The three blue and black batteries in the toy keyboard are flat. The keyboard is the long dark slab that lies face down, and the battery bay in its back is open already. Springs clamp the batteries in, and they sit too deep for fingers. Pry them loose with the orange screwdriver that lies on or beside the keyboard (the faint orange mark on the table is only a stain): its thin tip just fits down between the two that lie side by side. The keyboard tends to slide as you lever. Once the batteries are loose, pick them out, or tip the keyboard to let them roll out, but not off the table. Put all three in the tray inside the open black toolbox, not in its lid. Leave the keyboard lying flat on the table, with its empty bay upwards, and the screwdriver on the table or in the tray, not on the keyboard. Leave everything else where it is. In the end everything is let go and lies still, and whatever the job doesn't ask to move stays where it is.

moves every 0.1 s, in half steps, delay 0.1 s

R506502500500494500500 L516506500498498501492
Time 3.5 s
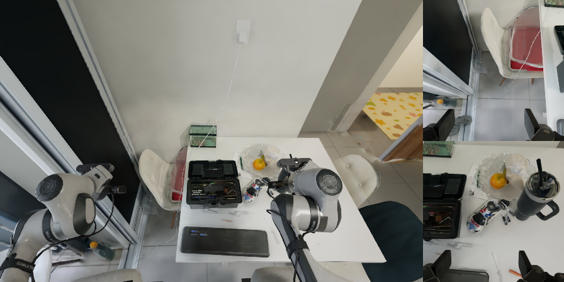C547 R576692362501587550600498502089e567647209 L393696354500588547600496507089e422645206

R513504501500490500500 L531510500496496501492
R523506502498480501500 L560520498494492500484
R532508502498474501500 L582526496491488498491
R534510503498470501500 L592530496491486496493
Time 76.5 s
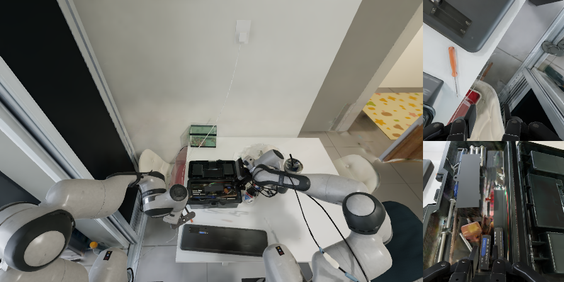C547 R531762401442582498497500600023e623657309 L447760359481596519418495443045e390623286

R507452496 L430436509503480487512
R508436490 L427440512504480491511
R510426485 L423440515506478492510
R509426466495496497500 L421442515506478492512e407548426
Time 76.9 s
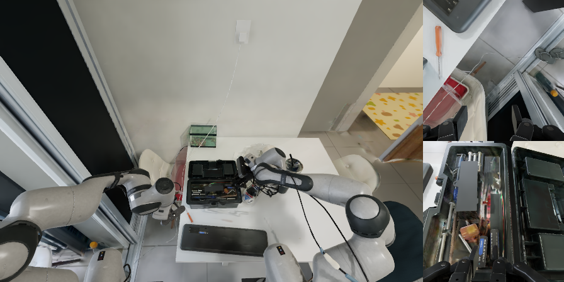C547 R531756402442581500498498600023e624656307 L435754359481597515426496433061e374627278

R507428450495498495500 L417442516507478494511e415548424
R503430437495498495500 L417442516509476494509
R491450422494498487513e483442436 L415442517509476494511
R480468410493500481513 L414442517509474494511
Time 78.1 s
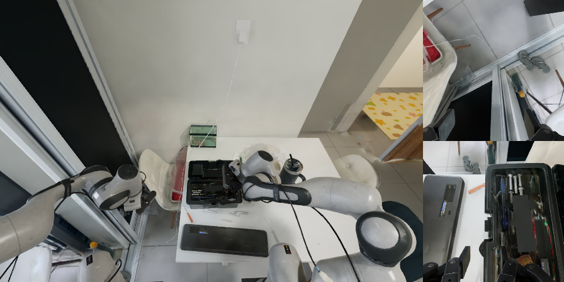C547 R516743375458591498500502600045e613637292 L401742358479597508455497411089e359638254

R464530460502504468500 L469462523506494500500
R461538463502504468500 L477466523506496498500e486516485
R456544467502504468500 L483468521506498498500e486516487
R446550463502504468500 L487470520506498498500
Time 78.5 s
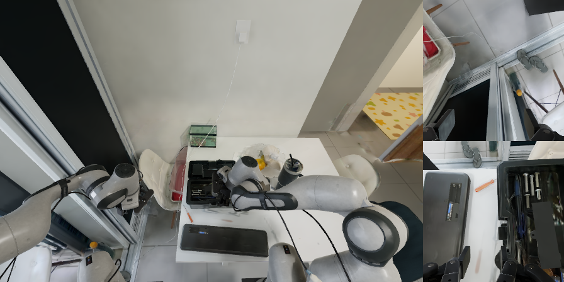C547 R509747368470595499502502600045e602630293 L398741359478597507457497410089e358638253

R457542472503504472500 L487470522508498498500
R456544475503504474500 L489472522508500498500
R452548476501506475500 L489474520506500498500
R443554472501506473500 L491482513
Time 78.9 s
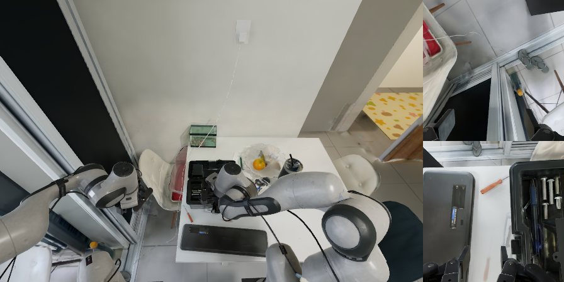C547 R501753362480598499502501600045e588625296 L397739360479597508458499409089e357639252

R454546484502504477500 L494490508
R454546490505504474500 L497498503
R463538500504504478500
R464530504507504479500
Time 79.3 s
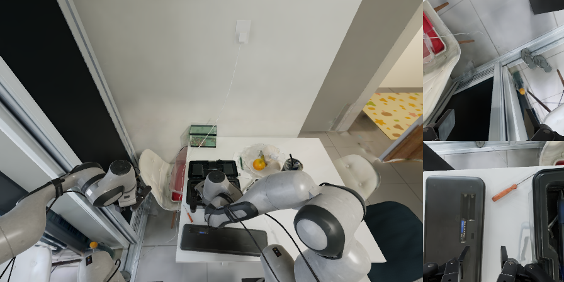C547 R492761354488599496504504600045e571622298 L396737361479597510458500409089e356640252

R457528501509502479500
R464514506508502483500
R460522497505502486500
R462532490501502487500e503534580
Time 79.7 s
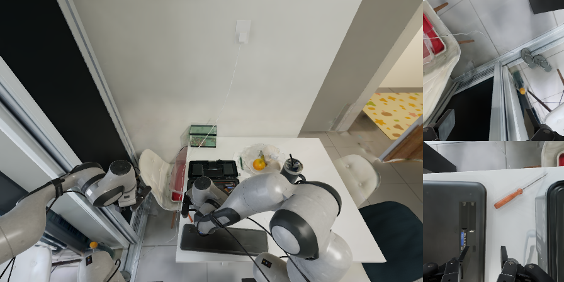C547 R487766353497600500505500600045e558622300 L396737361479597510458500409089e356640252

R462538483497504488500e511542594
R469534484494504491500
R474532488492504494500
R482528497495504495500
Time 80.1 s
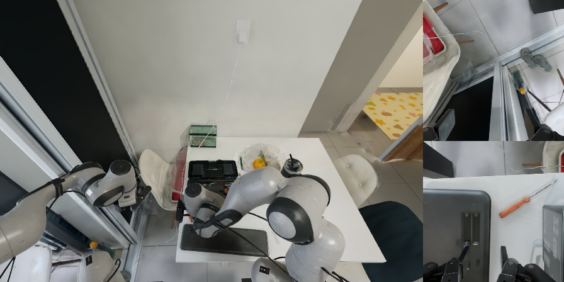C547 R482772350501600502506498600045e558626308 L396737361479597510458500409089e356640252

R487526499496502495500e520538567
R490522501498502494500e524538564
R490518501
R490510501
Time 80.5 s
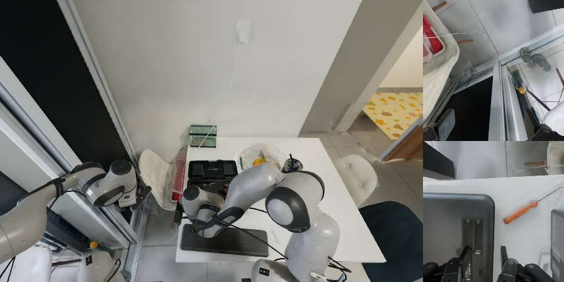C547 R481776348502600501506499600045e559630316 L396737361478597510458499409089e357640252

R490508503e528534548
R493508506e529536546
R493508504
R495504504 Le492508500
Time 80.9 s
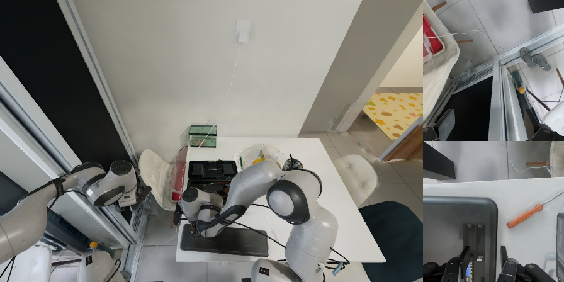C547 R479779348502600501506499600045e562634321 L396737361478597510458499409089e357640252

R497500505e517520524 Le492508500
R498494509e512514515
R501492510
R501490510
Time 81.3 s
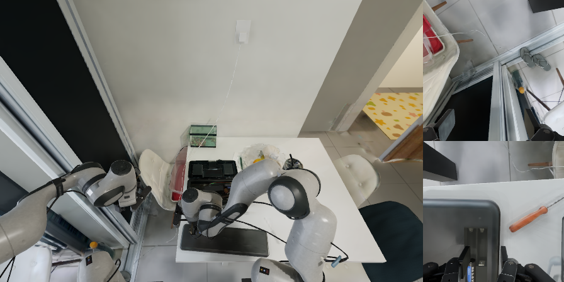C547 R479780347501600499506501600045e564637325 L396737361478597510458499409089e357640252

R503490510
R503492510
R502494506 L504500499
hold
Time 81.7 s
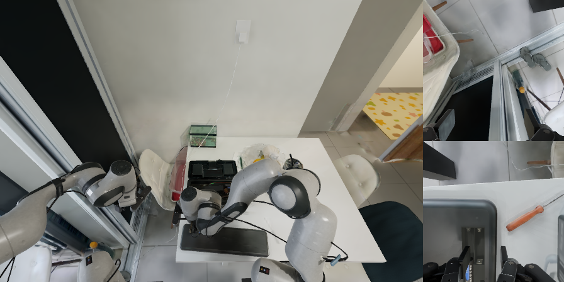C547 R479779348503600500507500600045e564637326 L396737361478597510457500410089e356640252

hold
hold
hold
hold
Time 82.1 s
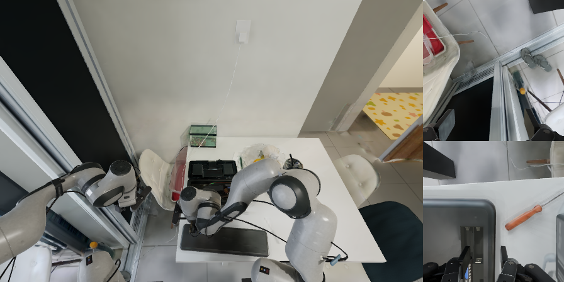C547 R479779348504600500507500600045e564637326 L397737361479597510457500410089e356641252

hold
hold
hold
R500508500
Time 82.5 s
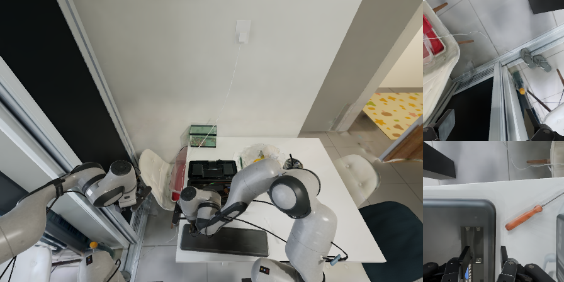C547 R479779348504600500507500600045e565638326 L397737361479597510458500409089e355641252

R500514500
R500520500e517530533
R502526499e524540541
R499524498
R499518496
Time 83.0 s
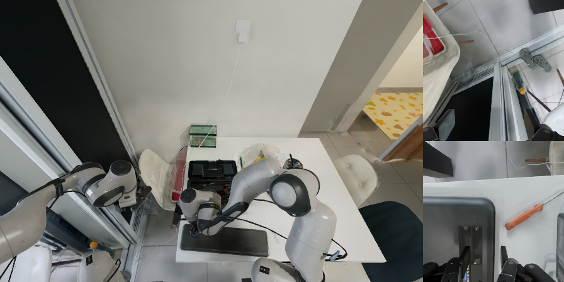C547 R480781348505600501506498600045e566640328 L397737361479597510458500409089e355641252

R499514498e532536533
R506510500e534532526
R508508498
R507506496
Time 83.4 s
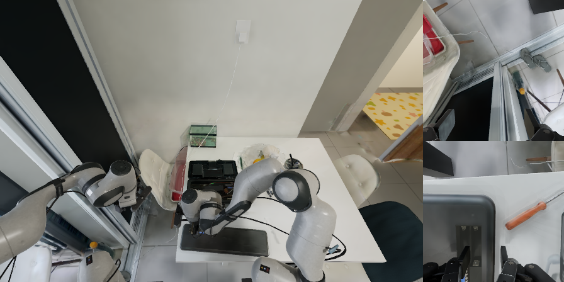C547 R481783348504600501507499600045e570644332 L397737361479597510458500409089e355641252

R507506496
R505504495e522518513
R505504495e518516512
R504504493
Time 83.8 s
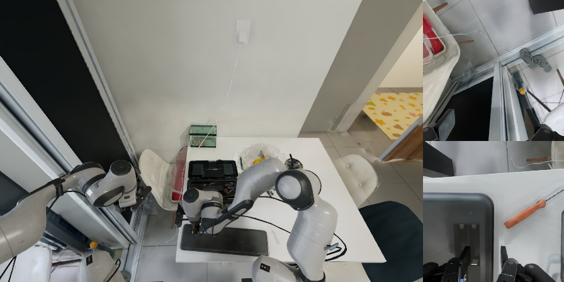C547 R481783349504600500507500600045e572646333 L397737361479597510458500409089e355641252

R502504493
R502504493
R502504493
R502504493
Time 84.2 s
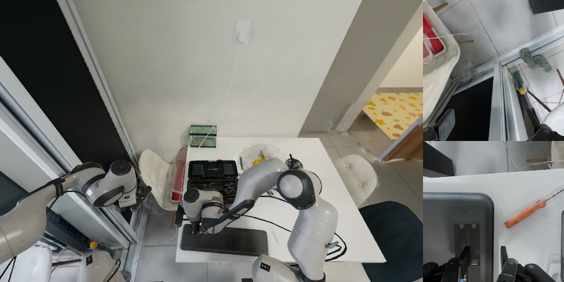C547 R481784349503600500507500600045e574647334 L397737361479597510458500409089e355641252

R502504493
R502504493
R502504493
R502504493
R502504493
R502504493
R504500493
R507498494
R507492494
R510484497e524502498
R511474501e529498494
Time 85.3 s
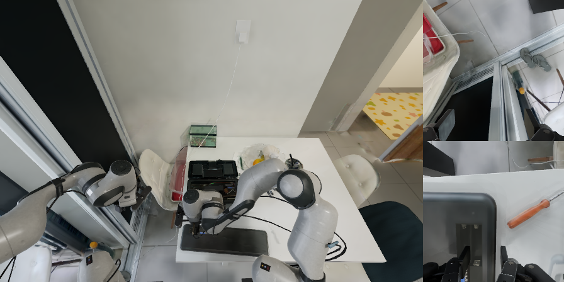C547 R481784348504600499507500600045e575648335 L396737361479597510458500409089e356641252

R513468503
R516468504
R519468507
R524468506
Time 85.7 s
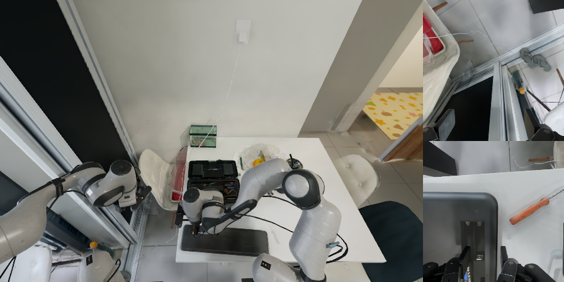C547 R482780347503600499507501600045e578648334 L396737361479597510458500409089e356641252

R528470505
R532472504
R536474503
R540478503
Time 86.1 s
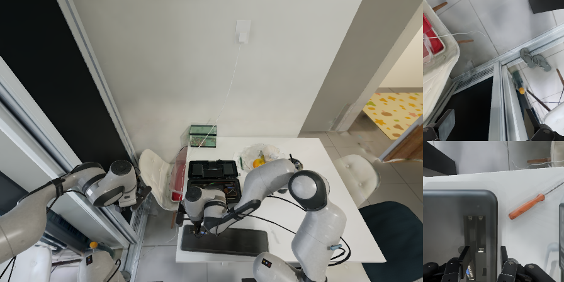C547 R483777346502600499508500600045e582647333 L396737361479597510458500409089e356641252

R545480504
R547482506501498496500
R552486507500496494500
R554490506500496494500
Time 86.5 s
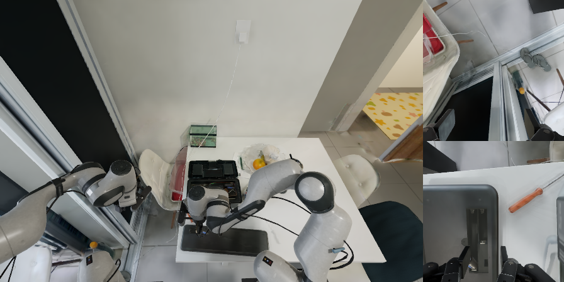C547 R486774346500600499509501600045e586646330 L396737361479597510458500409089e356641252

R557492505502496493500
R557494505502496491500
R557494503502496491500e515470463
R546490502502496491500e507468465
